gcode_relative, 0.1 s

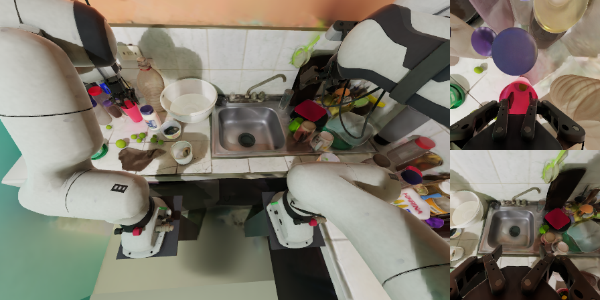R 350 -350 566, 48 2 -88, 2 -100 -1, 88. L 595 521 277, 1 0 -100, 76 -65 1, 39. Camera -110 6 882, 53 -5 -85, -5 -100 3

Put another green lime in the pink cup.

T2 G91 G1 X-8.7 Y1.4 Z17.0 A-0.1 B0.3 C-3.0 S42.7
